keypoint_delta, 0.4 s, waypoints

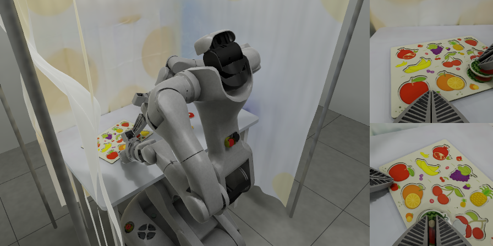R -250 855 1158, -52 83 -21, -38 0 92, 10. L -296 874 1031, -50 57 65, 79 0 61, 0. Base. Camera 895, 0 56 83, 100 0 0

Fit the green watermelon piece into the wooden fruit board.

R497506497497500506502500494 L501501500502502500502502500 B500500500
